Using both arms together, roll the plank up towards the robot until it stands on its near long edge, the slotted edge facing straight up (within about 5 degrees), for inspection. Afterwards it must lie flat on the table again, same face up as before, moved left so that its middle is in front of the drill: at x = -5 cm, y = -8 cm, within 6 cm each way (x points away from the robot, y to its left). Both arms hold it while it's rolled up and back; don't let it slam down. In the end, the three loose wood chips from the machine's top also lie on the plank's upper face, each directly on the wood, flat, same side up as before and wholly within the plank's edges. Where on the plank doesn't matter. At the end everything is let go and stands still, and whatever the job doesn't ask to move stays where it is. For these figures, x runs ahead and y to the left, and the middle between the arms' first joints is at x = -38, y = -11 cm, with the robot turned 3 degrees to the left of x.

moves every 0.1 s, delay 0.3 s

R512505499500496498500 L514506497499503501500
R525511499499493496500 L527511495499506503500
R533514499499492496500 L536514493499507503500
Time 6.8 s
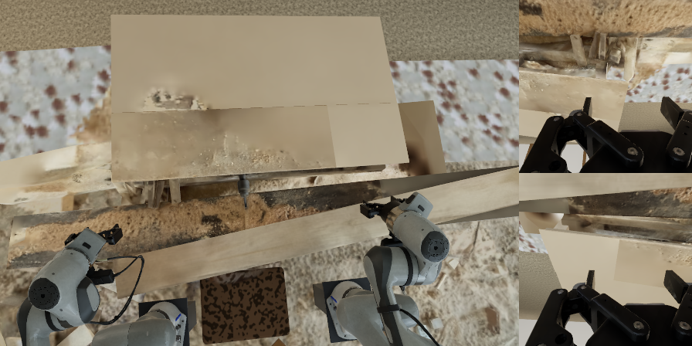C576 R597775300496589546401502487087e599730151 L375772277494587549401499488087e408731128

R520508500499495497500 L522509495500504502500
R519508500499495497494 L521509496499504501493
R524510499499493496494 L527511495498506502493
R533514499499492496495 L536514493498508503495
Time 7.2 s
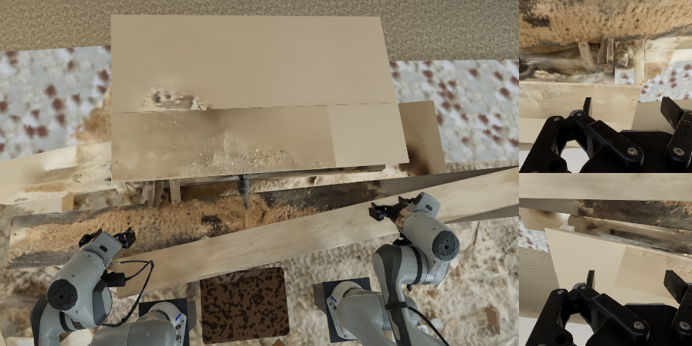C576 R605779300496590544403506478087e600729151 L385776275494587548400496496087e407734126

R520509500500495497500 L522509495500504502500
R519509500500495497500 L521509496500504502500
R524510499499492496500 L527511495499506503500
R533514499499492495500 L537514494498507503500
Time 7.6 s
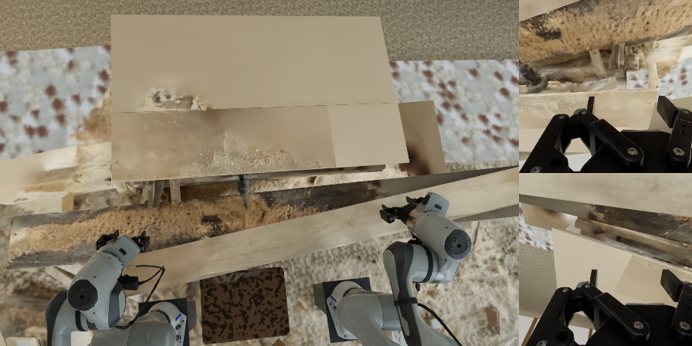C576 R616784299496590543406511468081e601728152 L397780273495588547400492505080e403738123

R521508501499495497500 L522508496499504501500
R519508501500495497494 L521509496499504501493
R525510499499493496494 L526511495499506503493
R533514499499492495495 L536515493499507503495
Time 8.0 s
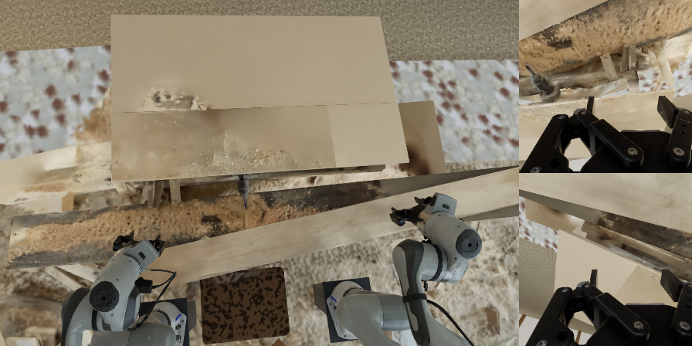C576 R625788299497591541410515460081e602727154 L407784271496589546402489513080e400739122

R521509501499495497500 L522509496500504501500
R520508501500495497500 L521509497499504501500
R524510499499492496500 L527511496499506503500
R532513499499491496500 L537515494498508503500
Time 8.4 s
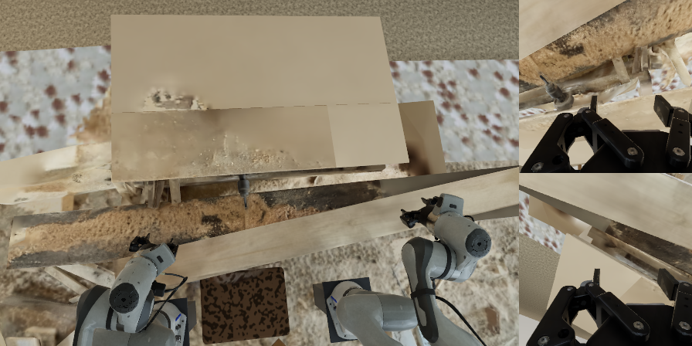C576 R635792298498592540415520451075e604724157 L418789269497589545403486522073e395739123

R520508501499495497500 L522510496499504502500
R519508501500495497494 L520509497499504502493
R524511499499493496494e512497507 L526510496499506503493
R534514499499492496495 L537514494498507503495
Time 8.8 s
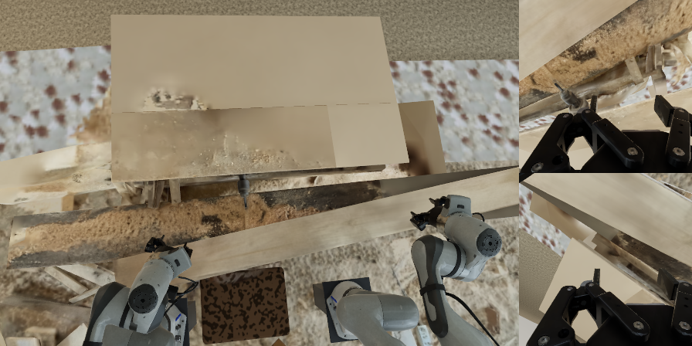C576 R645796298499592539422523442074e607722160 L429794267497590543406483531074e391736126

R521508502499495497500 L524509497499504501500
R519508501499495497500 L522508497499504502500
R524511499499493495500 L526511495499506502500
R533514499499492495500 L536515493499507503500
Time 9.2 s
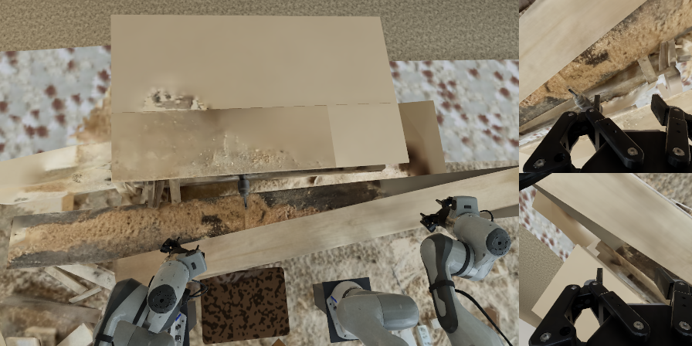C576 R655800297500593537428526435068e611721163 L440798265497591541410480538067e390731130

R520509501500494497500 L523509497499504502500
R520508501500494498494 L521508497499504502493
R525510499499493496494 L527510496499506502493
R533514499499492495495 L536515494498508503495
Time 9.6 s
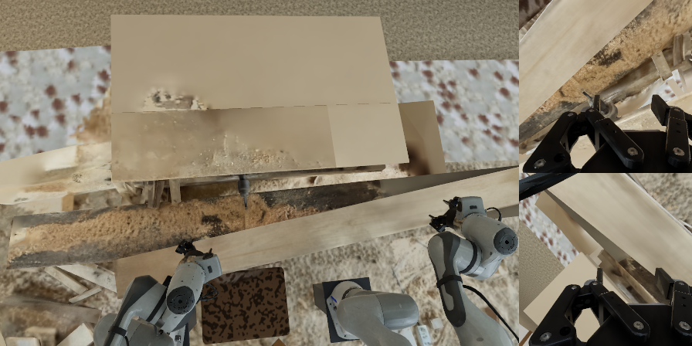C576 R664805297502593536437529428068e614719167 L450803263497591541414477546067e390725136

R520509502499495497500 L523509497499504502500
R520508500499495497500 L521507497499504502500
R525510499499493496500 L526510495499506502500
R532514499499492495500 L536515493498507503500
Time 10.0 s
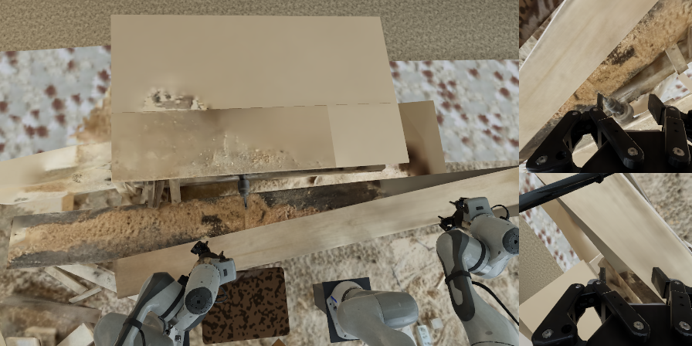C576 R674809296503593536445531422062e619718172 L461807261498592539419476554060e393719143

R520510501500495497500 L523510498499504502500
R520508500499495497494 L521508498500504502493
R526510499499492496494 L525510496499506502493
R534514499499492495495 L536515493498507503495
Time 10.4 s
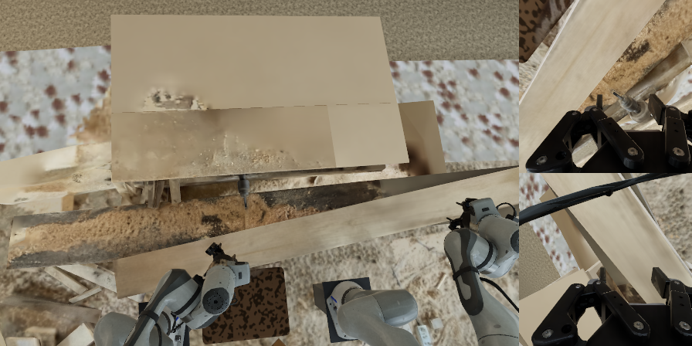C576 R683813296505594535455533417061e623717176 L472811259498593537425474561061e398713151

R521510501499495497500 L523509499499504502500
R519509500499495497500 L521508499500504502500
R525510500499493496500 L525510496499506503500
R533514499499492495500 L536515494498507504500
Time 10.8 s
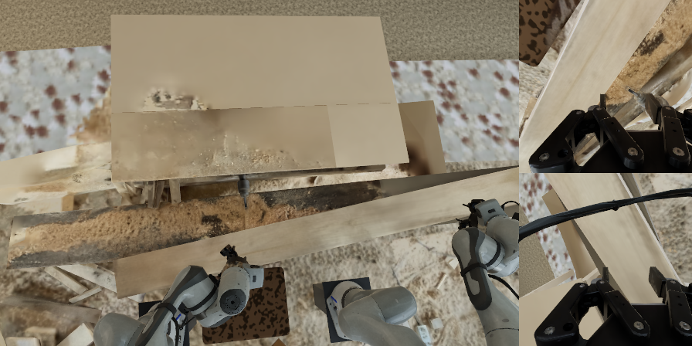C576 R693817295506594534465534413055e629718180 L483816257498593536431473567054e404709159

R521509500499495497500 L524509499499504502500
R520508500499495497494 L521508498500504502493
R525510499499492496494 L525510495500506503493
R533515499499492495495 L536515494498507503495
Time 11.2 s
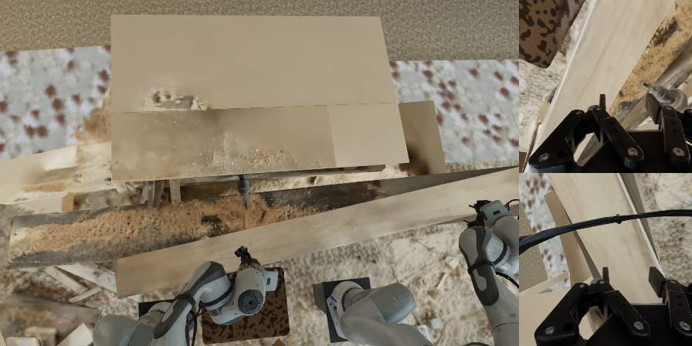C576 R703821295508594534475534410055e634720183 L493820255497594534438472573054e411707168

R520510501500495497500 L524510500498504502500
R520509500500495497500 L521509499499504502500
R525509499499492496500 L525510494500506503500
R533514499499492496500 L535514492499507503500
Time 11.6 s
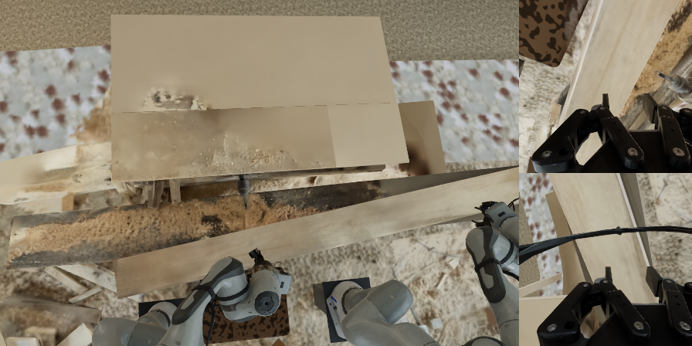C576 R712826294510594533485534407048e641723185 L504825254497595532445471579047e417705179

R520510501499495498500 L523509500499504502500
R520508500499495497494 L522508500499504502493
R525509499499493495494 L526510494499506503493
R533515498499492495495 L536514492499507503495
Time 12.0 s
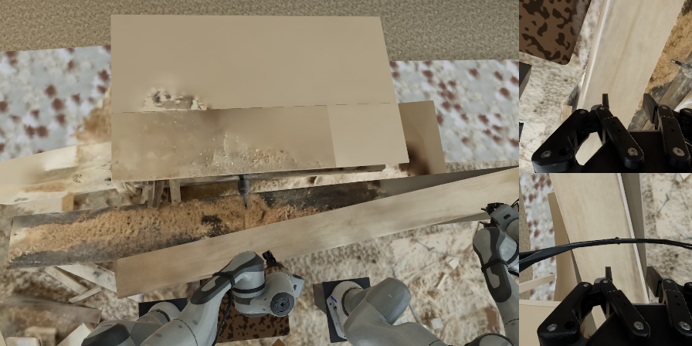C576 R722830294511594533496534406048e647728186 L514829252497595531453471583048e421706197

R521512501500494498500 L523510500499504502500
R520508500499495497500 L521508499500504502500
R524508499498493496500 L526507495500506503500
R530513499499492496500e518523502 L533513493499506504500
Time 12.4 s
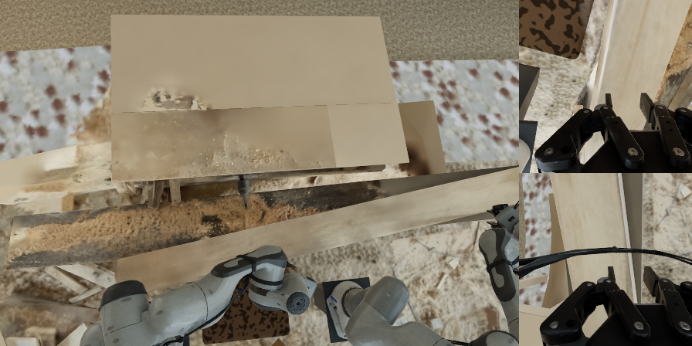C576 R732834293513593534507533406042e653734187 L525834250496595530462471588041e426711217

R522512501500494498500 L523512499499503503500
R517508499499496497494 L517506501500503501493
R514504499498496497494 L516503498500504501493
R515505500499496498495 L517506497499504502495
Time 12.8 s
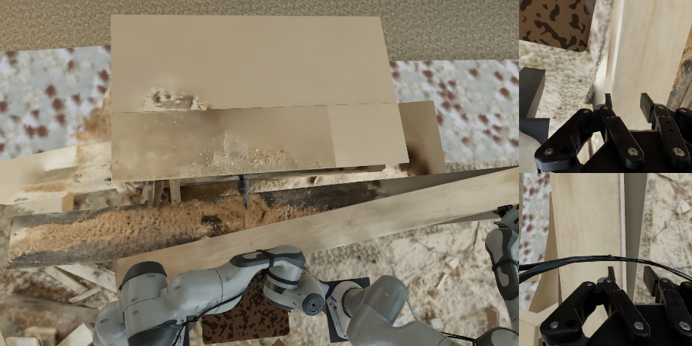C576 R741838293514593534518532407042e658740187 L535838248494596529470471591041e433718226

R514506500500497498500 L514508499499503502500
R511506499500498499500 L511505500
R508504500499498499500 L508502499500502501500
R507503501499498499500 L507502499
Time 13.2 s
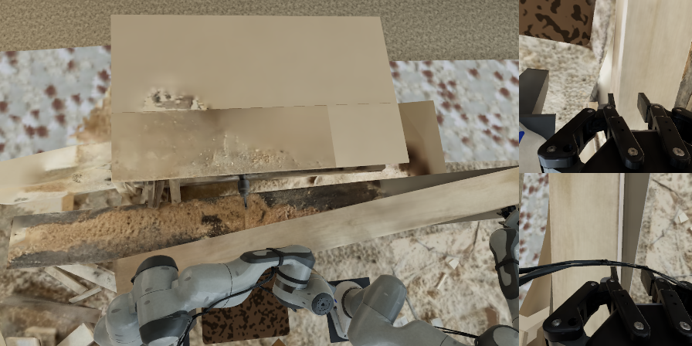C576 R747840293516593534524530408035e661744188 L541840246494596528475471592034e438722229

R507503500500498499500 L507503500
R507503500 L508504500500501501500
R508503500500498499500 L508503499
R505502500 L505502500500501501500
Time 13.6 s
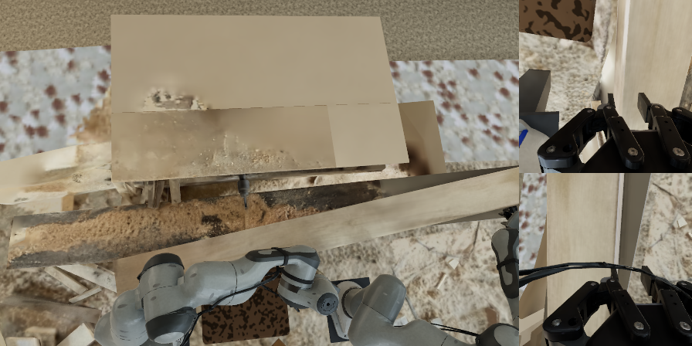C576 R749841293516593533527529408035e662746189 L544841246494596528477471593035e441725231

R502501501 L502501501
hold
hold
hold
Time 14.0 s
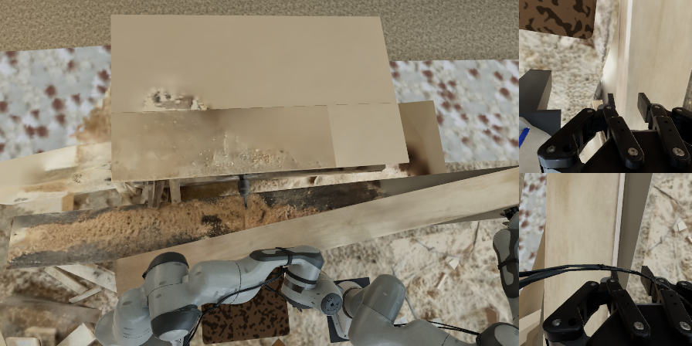C576 R751842293516593534528529408035e663748189 L546842246493596528478471593035e442727231

R500516500 L501515500
R500531501 L501530501
R501536503 L501537500
R502533504 L501535502
R502531503 L501531504
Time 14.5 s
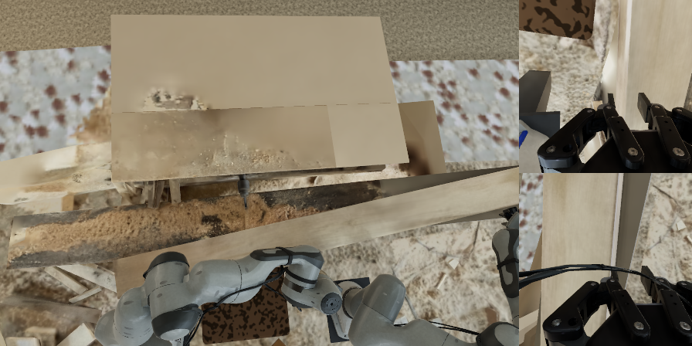C576 R750848292516593533528528408035e664750190 L546848246492596528479471593035e444729232

R501525503 L501525502
R502526504 L501525504
R501526504 L500525506
R500519506 L500519505
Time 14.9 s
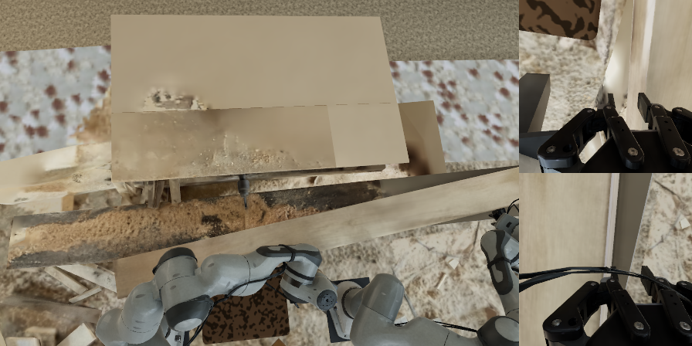C576 R750862294516593534529528408035e668756192 L545862246493596528479471593035e449735235

R501506507 L501508504
R500500500 L500500500
R500500500 L500500500
L500502501
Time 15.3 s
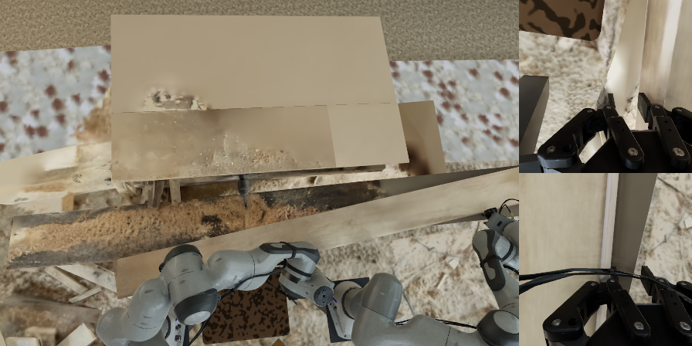C576 R750870294515593534528528408035e670761194 L545869248493596528478471593035e451739237

R501501497 L502499503
hold
R501497502 L500499501
R501494503 L500498501
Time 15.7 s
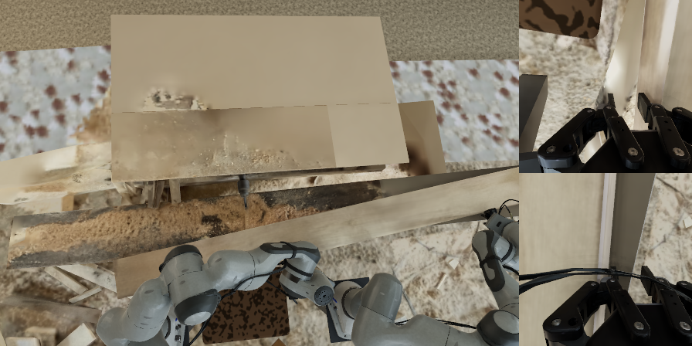C576 R750870294516593534528528408035e670761194 L545869248493596528479471593034e451739237

R502492504 L499496502
R502493504 L499495502
R501496505 L498496504
R499498506 L498498506
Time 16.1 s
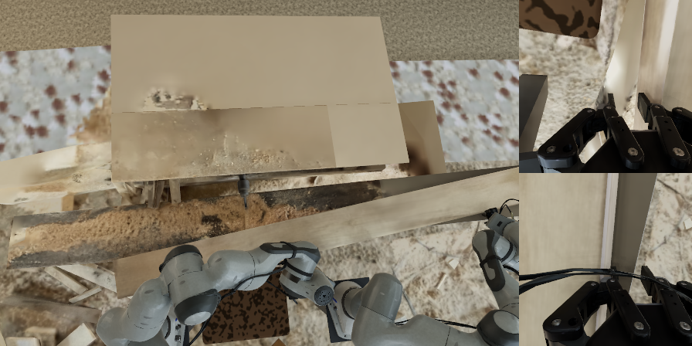C576 R750868295517593534529528408035e670761194 L545869248493596528479471593034e451739237

R499496509 L498497508
R500495512 L498496510
R500494516 L499496513
R500493519 L499495516
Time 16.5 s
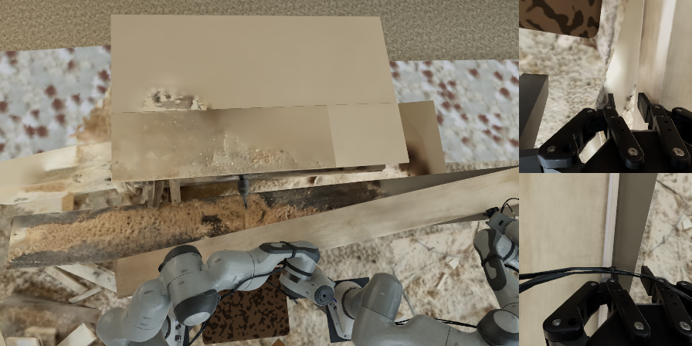C576 R751868295516593533528527408035e670760195 L546868248493596527479472593034e451739237

R499494520 L498495517
R500500500500500500500 L500500500500500500500
R500500500
hold
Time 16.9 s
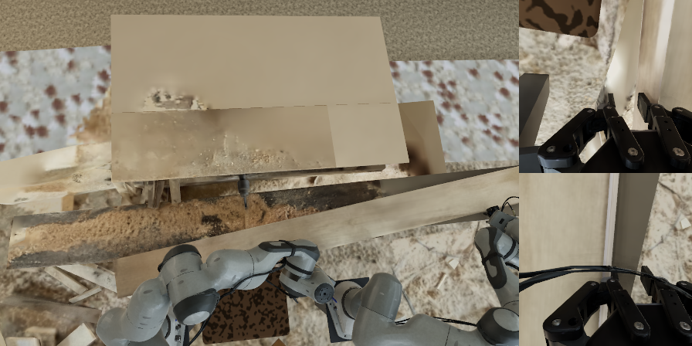C576 R751867296516594532528526408035e670760196 L546867249493596526478473594034e451739237

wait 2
R499500503 L499499503
R499499506501500500500 L499499506
R499499509 L499498508
R498498512502500500500 L498498511501500500500
R498498515 L498498514
R497498518503500500500 L497497516503500500500
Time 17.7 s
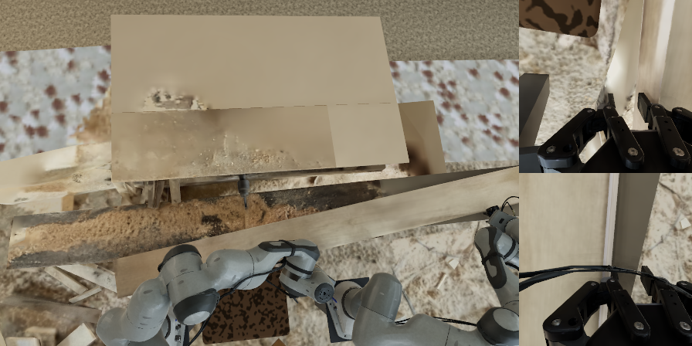C576 R751867296516594531528526408035e670760196 L546868249493596526478473594034e451739237

R497498519503500500500 L497497518
R497498519503500500500 L497498518
R497498518 L497499517
R497499518 L497499518
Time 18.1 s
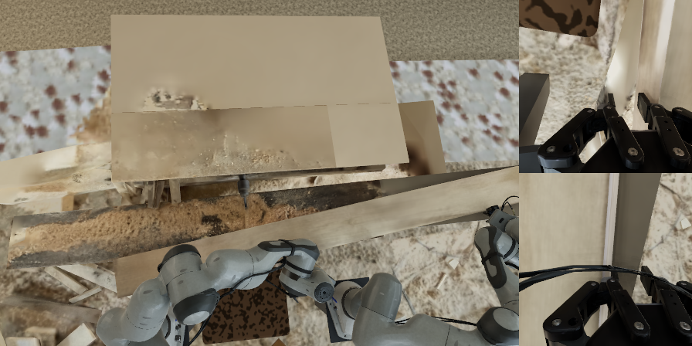C576 R751867297517593532528526408035e670760197 L546867250494596527478472594034e450739237

R497499519 L496499519
R496499520 L496499520
R500500500500500500500 L500500500500500500500
R500500500 L500500500
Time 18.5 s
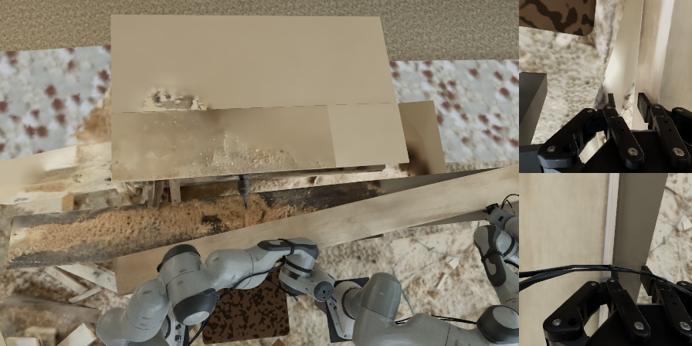C576 R751867299517593532528526408035e670760198 L546867252494596527478472594034e450738237

R500500495
R500500495
R500500496
R499499503 L499499503
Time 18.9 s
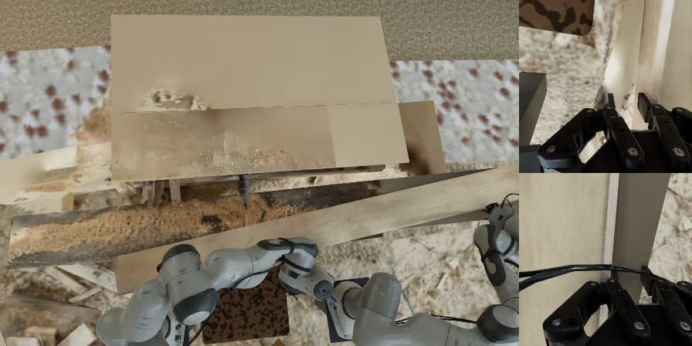C576 R751867299517593532528526408035e670760198 L546867252494596527478472594034e450738237

R499499507 L499499506
R500499508501500500500 L498499509
R500499507 L497499511
R499499510 L497499514501500500500
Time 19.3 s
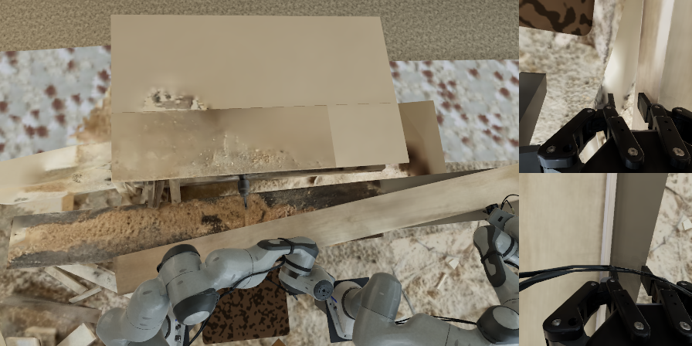C576 R750867299517593532529526408035e670760197 L546867252494596527478472594034e450738237

R499499513503500500500 L496498517
R498499515 L496498519
R498499517 L496499521
R498499518 L495499522503500501500
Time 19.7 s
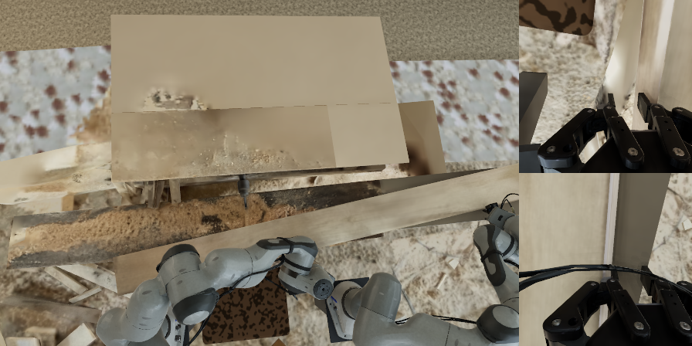C576 R750867299517593532529526408035e670760198 L546867252494596526478473594034e450738237

R497499518 L495499523503500501500
R497500517 L495499524503500501500
R497500516 L495499524503500501500
R497500515 L495499525503500502500
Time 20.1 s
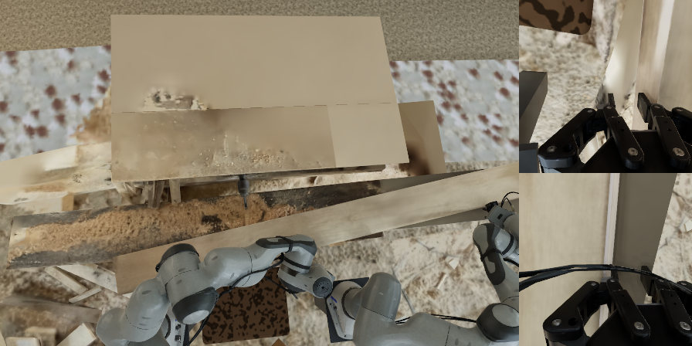C576 R750866302517593533529527408035e671760199 L546867253495596526478474594034e450738238

R500500500500500500500 L500500500500500500500
L500500500
R500500494 L500500495
R501500495 L499500496
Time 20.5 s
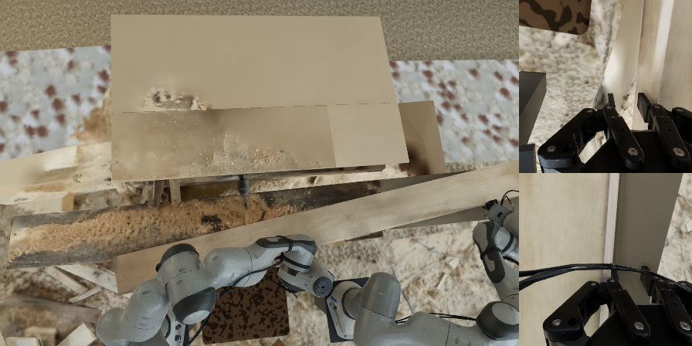C576 R750866303517593533529527408035e671761200 L545867254494596526478474594034e450738237

R500500496 L500501496
R499499500
R499499503 L499500504501500501500
R500499504 L499500506
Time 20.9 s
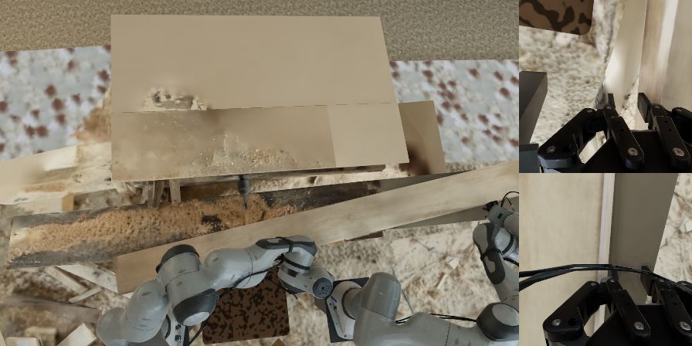C576 R751867302517593533529527408035e671760199 L546867252495596526478473594035e450738237

R499500505 L498500508
R500501505501500501500 L498500508501500501500
R499501506 L498500511
R499501508 L497500514
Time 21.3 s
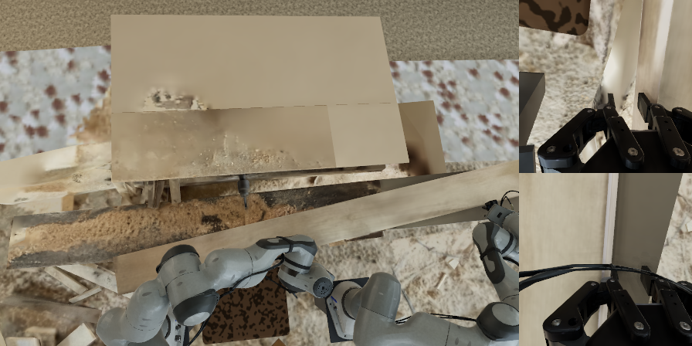C576 R750866303517593533529527408035e671760200 L545867254494596527478472594034e450738237

R498500510 L497500516
R498500512 L497500518
R497500514 L496500520
R497500516 L496500522
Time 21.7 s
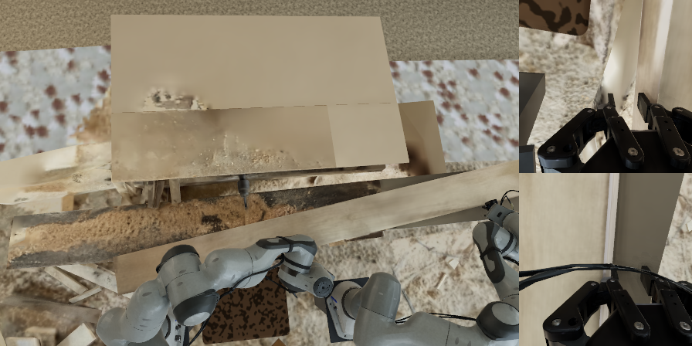C576 R750867303517593533529527408035e671761200 L545867254494596527478473594034e450738237

R496500517 L496500524
R496500517 L496500524
R496500516 L496500521
R500500500500500500500 L500500500500500500500
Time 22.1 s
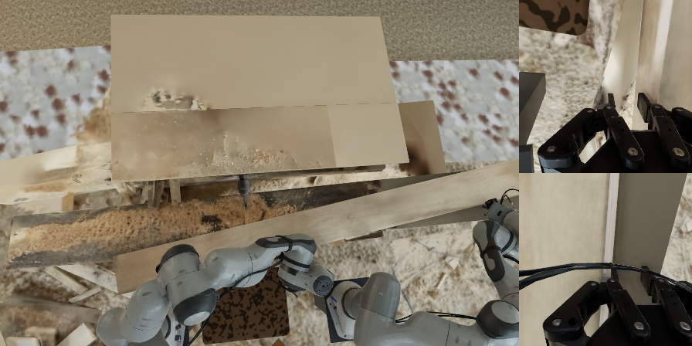C576 R750866305517593532529526408035e671761201 L545867256494596526478473594034e450738237

R500500500 L500500500
R499499500 L500500496
R500500497 L500500496
R501500495 L500501496
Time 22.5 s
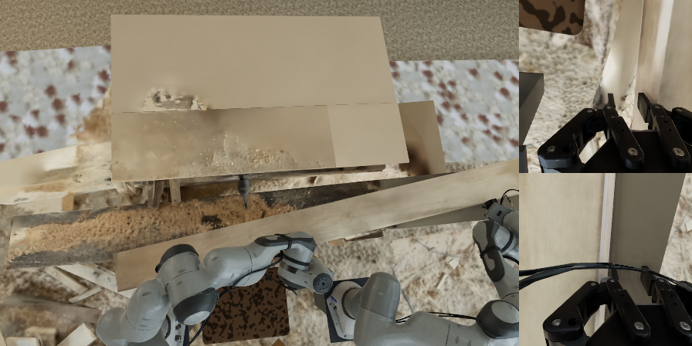C576 R750867304517593532529526408035e671761201 L545867256494596526478473594034e450738237

R500500502 L499501503
R499500507501500500500 L498501507501500501500
R500500508 L499500509
R500501507502500501500 L499500510
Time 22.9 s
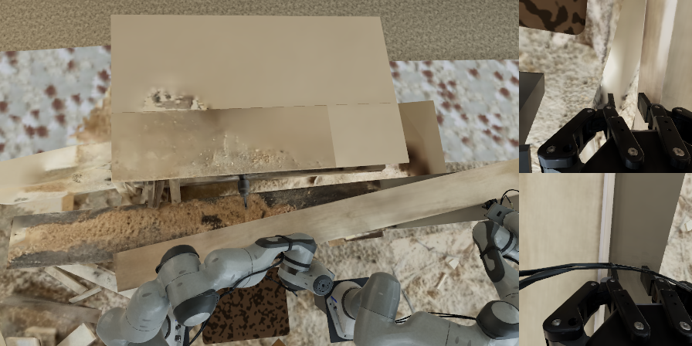C576 R750867304517593532529526408035e671761201 L545867256494596527478473594034e450738237

R500501510 L499500513502500500500
R499501512 L498500517
R498500514 L498500519
R497500516 L498500521
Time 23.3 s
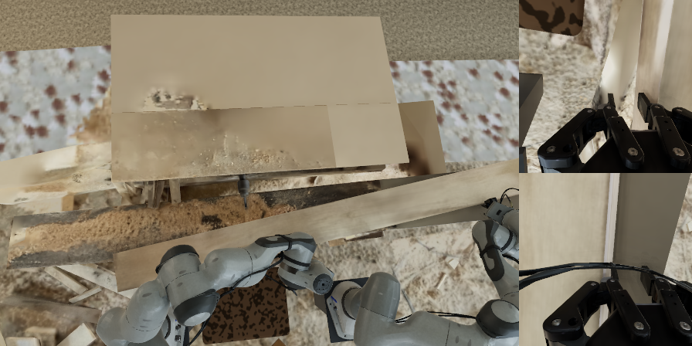C576 R750867305517593533529527408035e671761201 L545867256493596527478472594034e450738237

R500500500500500500500 L500500500500500500500
L500500500
hold
hold
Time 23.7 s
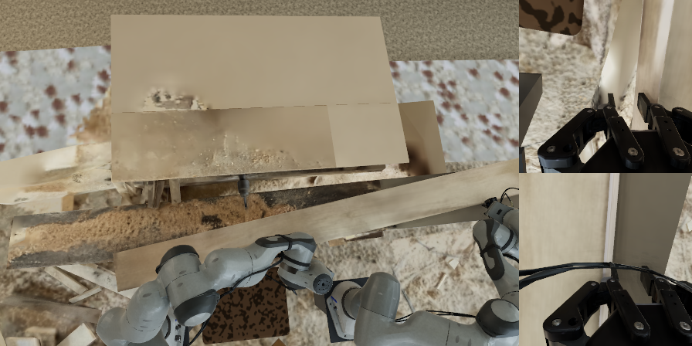C576 R750867305517593532529526408035e671761202 L545867257493596527478472593034e450738237

hold
hold
hold
R498501509 L499501507501500500500
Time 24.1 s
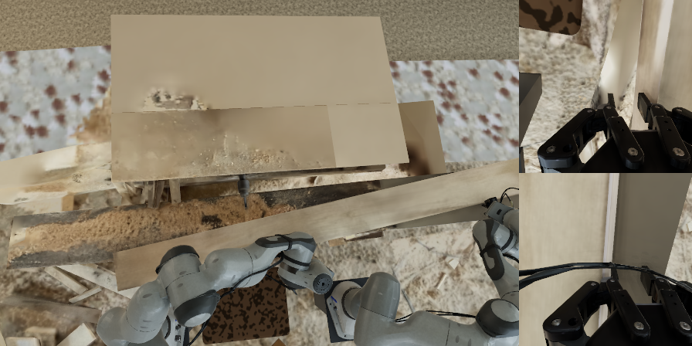C576 R750867305517593532529526408035e671761202 L545867257493596527478472593035e450738236

R496501518502499501500 L499501515
R497500520 L499500518
R496499524 L499499520
R496499523 L498499521
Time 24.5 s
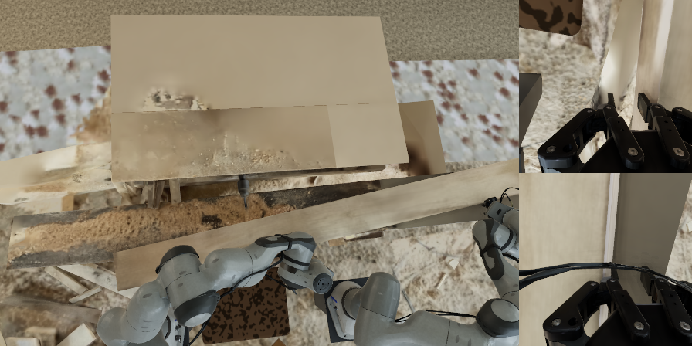C576 R750867305517593531529526408035e671761202 L545867257493596527478472593034e450738236

R500500500500500500500 L500500500500500500500
L500500500
L501500495
L501500496
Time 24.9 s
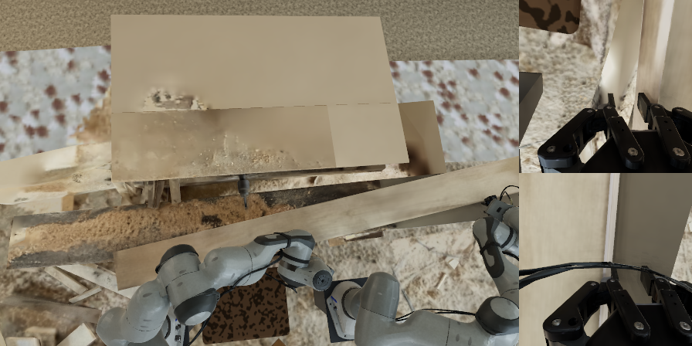C576 R750867307516593532529526408035e672762203 L545867258494596526478473594034e450738237

L500500497
R499500504 L498499504
R498500507 L498499508
R498500510501500500500 L499499509501500500500
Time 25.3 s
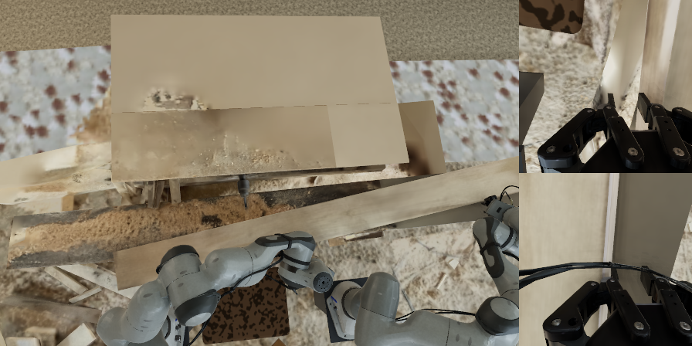C576 R750867307516593532529526408035e672762203 L545867257494596526478473594034e450738237

R497500513 L500499509
R496500516502500500500 L500499512503500500500
R495499520503500500500 L499498515503500501500
R495500521503500500500 L499498517
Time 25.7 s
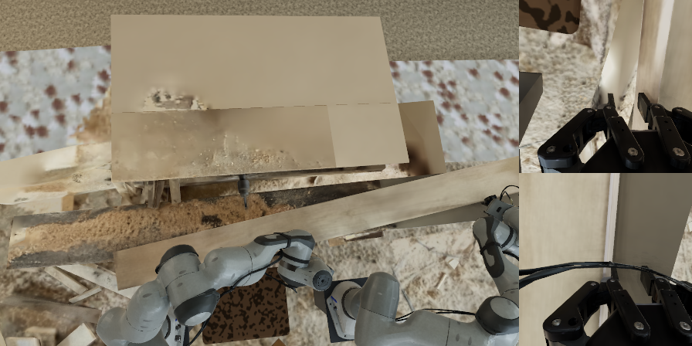C576 R750867307516593532529526408035e672762203 L545867258494596526477473594034e450738237

R500500500500500500500 L500500500500500500500
R500500500
R500500494
R500500495
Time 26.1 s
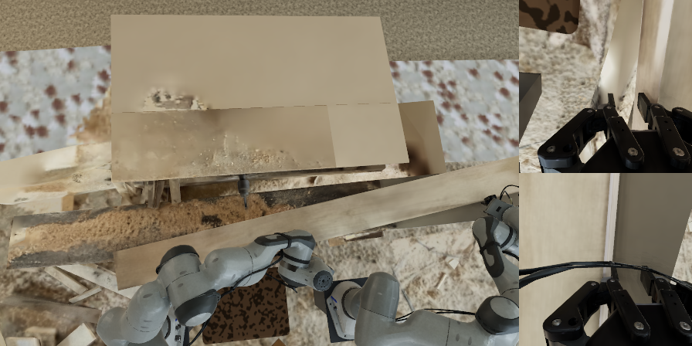C576 R750867308517593531529526408035e672762203 L545867258493596526478473594034e450738236

R500500496
R499500504 L500500503
R499500508501500500500 L500500506
R500500509502500501500 L500499508501500500500
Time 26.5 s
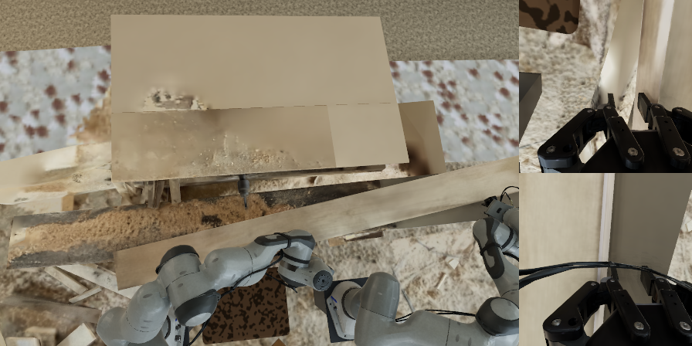C576 R750867306517593531529526408035e671761203 L545867258493596526478473594034e450738236

R500501508 L499499511
R499501510502500501500 L499498515502500501500
R497500513 L499498518
R497500515 L499498520
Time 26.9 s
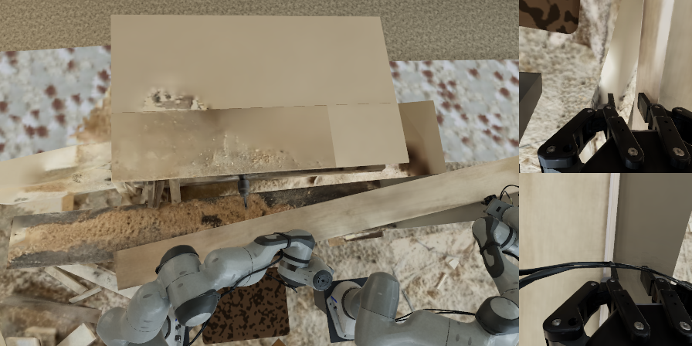C576 R750866308516593532529527408035e672762203 L545867258493596526477473594034e450738236

R497500516 L498498522503500500500
R496500517 L498498522503500500500
R500500500500500500500 L500500500500500500500
L500500500
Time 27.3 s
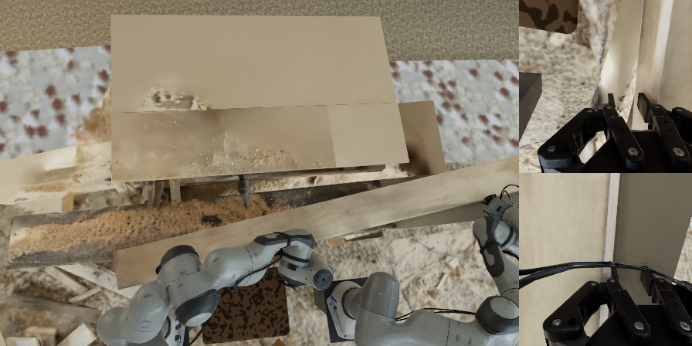C576 R750866308516593532529526408035e672762204 L545867259493596526478473594035e450738236

R501500494
R500500495 L499499502
R500500497
R498500504 L500500503501500500500
